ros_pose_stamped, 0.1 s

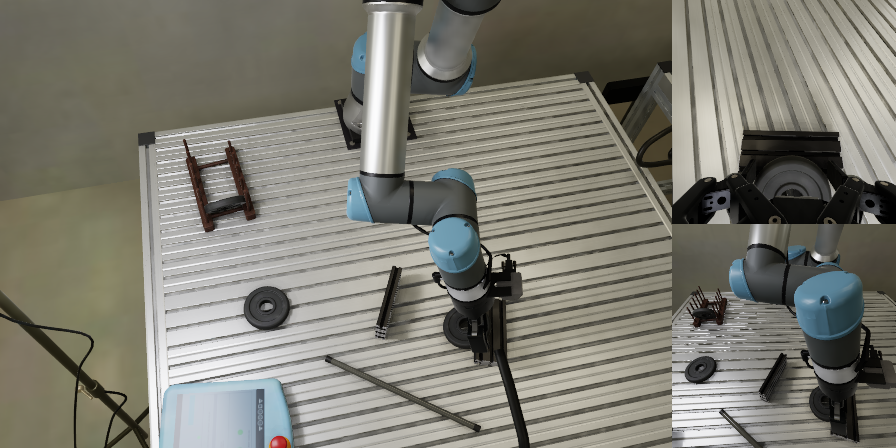R 593 64 30, 12 32 -94, 94 -34 0, 87. Camera 997 -316 1126, -53 12 -84, 22 98 0
pose: {position: {x: 0.5928, y: 0.0642, z: 0.0301}, orientation: {x: -0.806, y: -0.566, z: -0.143, w: 0.099}}
gripper: {position: 0.0873}

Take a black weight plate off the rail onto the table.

pose: {position: {x: 0.5923, y: 0.0624, z: 0.0280}, orientation: {x: -0.807, y: -0.565, z: -0.142, w: 0.099}}
gripper: {position: 0.0762}
